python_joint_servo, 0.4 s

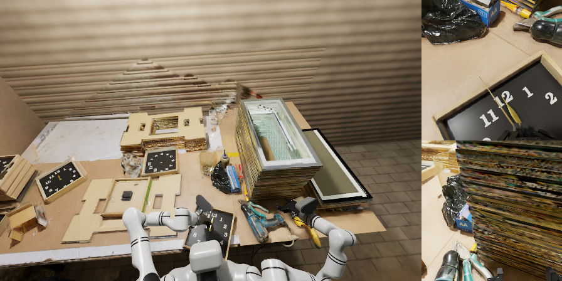R joints -11 74 -35 -99 -84 -94 148, 325 -421 174, 73 30 -62, 38 -92 0, 62. L joints -76 -80 120 116 104 86 -226, 301 -6 83, 26 -32 -91, -78 -63 0, 5. Camera -68 -17 1131, 69 -4 -72, -8 -100 -3
right.servo_j([-0.195, 1.291, -0.610, -1.725, -1.458, -1.637, 2.582])
right.gripper.move(0.062)
left.servo_j([-1.331, -1.395, 2.093, 2.025, 1.814, 1.500, -3.938])
left.gripper.move(0.005)

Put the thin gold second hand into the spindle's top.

left.servo_j([-1.303, -1.404, 2.106, 2.114, 1.830, 1.487, -3.947])
left.gripper.move(0.000)
